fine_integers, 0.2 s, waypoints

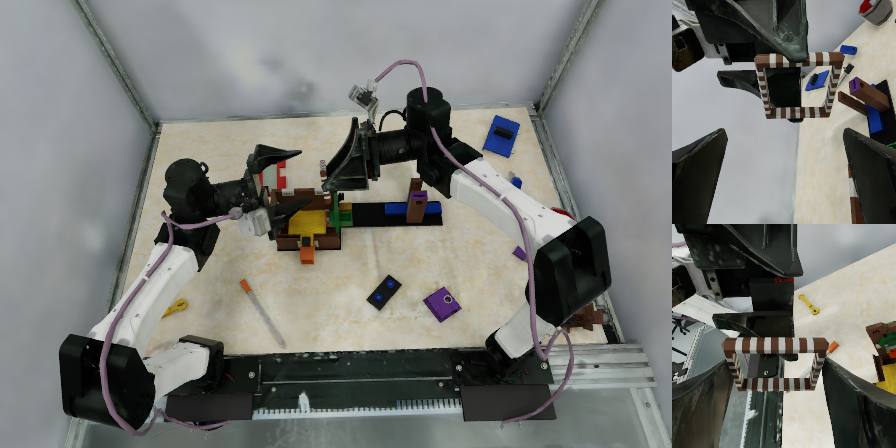R 274 36 343, -8 100 -6, 82 3 -57, 68. L 273 86 338, 13 -99 3, -54 -10 -84, 89. Camera -194 7 963, 51 2 -86, -2 -100 -4
27398,3582,34289,-14494,-8288,-6775,6820,27330,8632,33789,6877,-18639,20035,8947

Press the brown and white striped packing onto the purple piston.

27411,3655,34267,-14441,-8285,-6770,2752,26591,8814,33421,6675,-18629,19806,8966
